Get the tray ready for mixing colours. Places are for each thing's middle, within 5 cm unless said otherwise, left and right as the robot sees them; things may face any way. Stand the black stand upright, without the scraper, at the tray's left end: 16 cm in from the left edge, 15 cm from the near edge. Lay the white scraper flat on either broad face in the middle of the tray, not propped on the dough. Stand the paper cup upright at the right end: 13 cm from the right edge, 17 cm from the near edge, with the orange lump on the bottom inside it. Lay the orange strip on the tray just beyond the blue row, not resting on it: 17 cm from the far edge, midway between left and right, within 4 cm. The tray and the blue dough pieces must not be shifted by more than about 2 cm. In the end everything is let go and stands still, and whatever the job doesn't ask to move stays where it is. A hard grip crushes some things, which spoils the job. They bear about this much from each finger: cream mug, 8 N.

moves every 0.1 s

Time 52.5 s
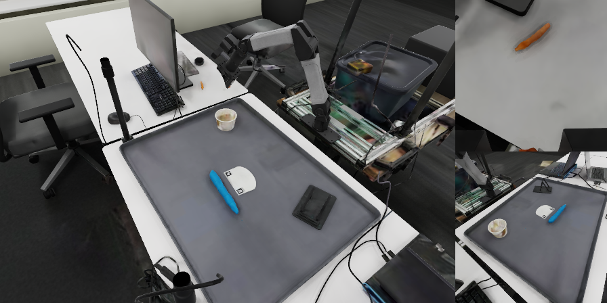C547 R500685532457586527548497588019

R508476461500495498500
R511473460499496498500
R515477460499496496500
R518483461498497494500
R520488457498497493500
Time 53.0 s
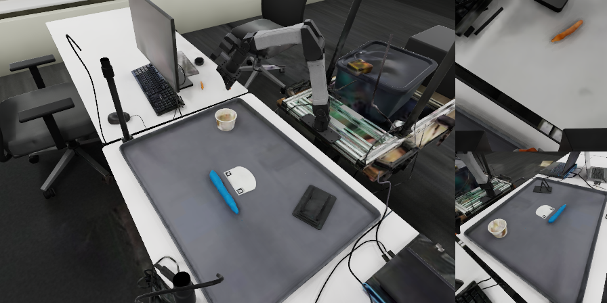C547 R501678517456587522541498591019

R521489456498497492500
R522489458498497493500
R521488458499497493500
R521488458499497494500
R520489460499497494500
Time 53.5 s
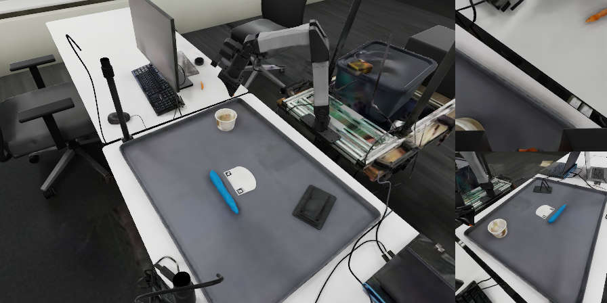C547 R504675499460590517534497594019

R521492459498497493500
R521493459499497493500
R521494461499497493500
R520495463499497494500
R519494469499498495500
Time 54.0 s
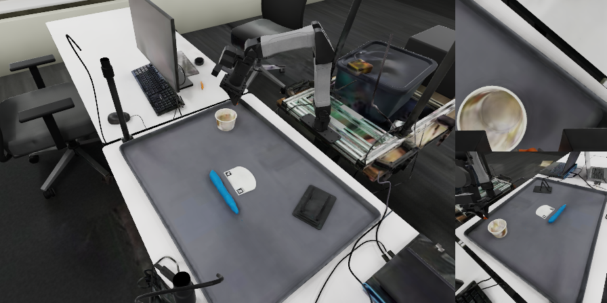C547 R508674482464593512527498596019

R517495475499499495500
R515494480500500496500
R514495484500500497500
R511494490
R510494492501500498500
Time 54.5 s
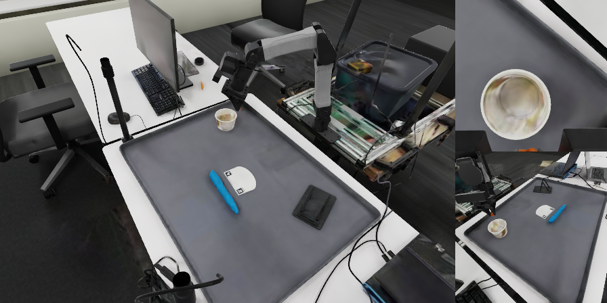C547 R510675474467594510525498597019

R510494493
R510494492501500498500
R509494492
R509493492500499498500
R509493493
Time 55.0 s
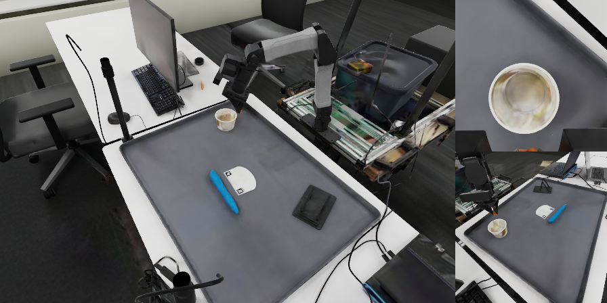C547 R511675471469594510524498597019

R508493495
R506493498
R505493499
R505493500
R504493500
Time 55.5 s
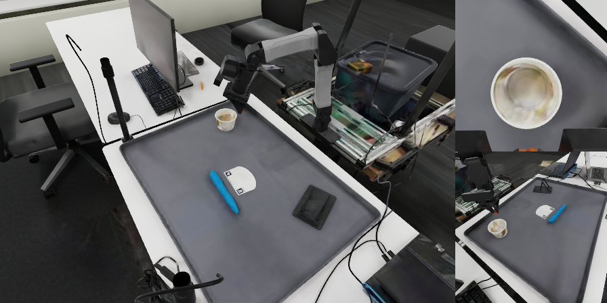C547 R513675470470595510524497597019

R502493500
R500495500
R499497500
R498498500
R498498500
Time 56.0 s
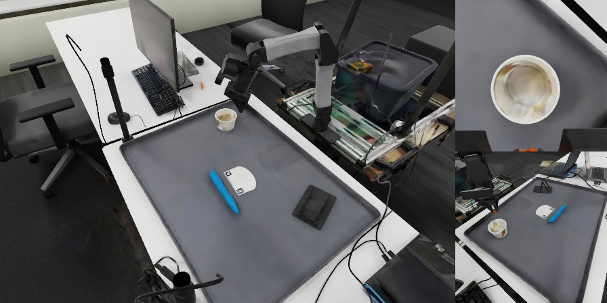C547 R513673470470595510524497597019

R498499500
hold
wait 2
R491501502
R482502504
R469505507
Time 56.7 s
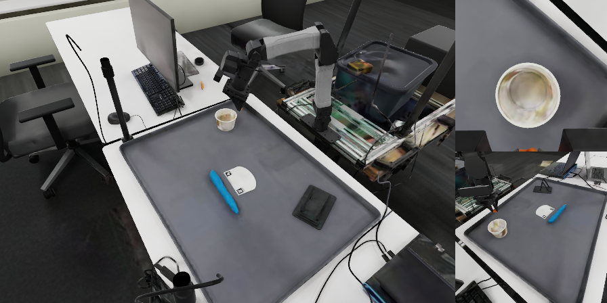C547 R511671470467594510524498597019

R461514509
R466521511500499495500
R475533511500499494500
R484539508500499494500
R491535505500499495500
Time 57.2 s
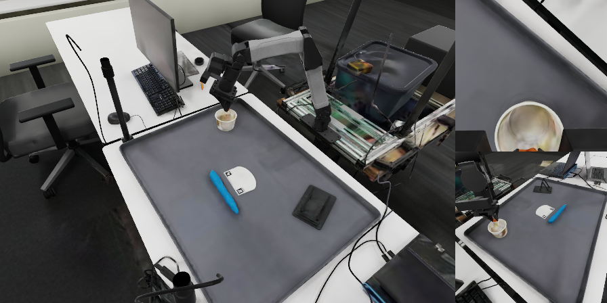C547 R498676473467594511525497597019

R492535503499499497500
R495535502
R497537503
R499537503499499497500
R499531503499499497500
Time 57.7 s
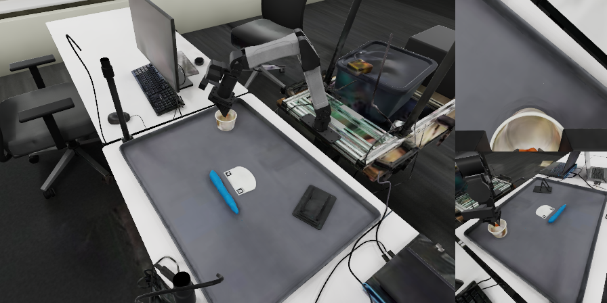C547 R497682473467594511525497597019

R498529502500499497500
R499529502500499497500
R501530502499499496500
R503531502499499496500
R503531502499498496500
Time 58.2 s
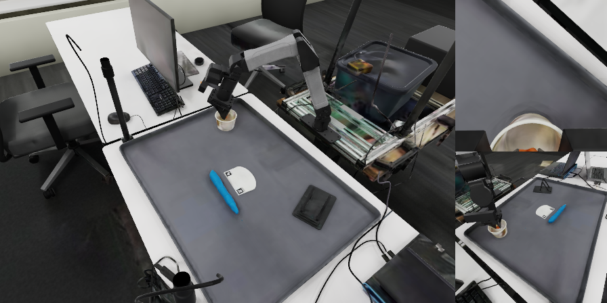C547 R496686473466593511525497597019

R503530502499498496500
R502526502499499496500
R502523502499499496500
R502522502499499496500
R503521502499499496500
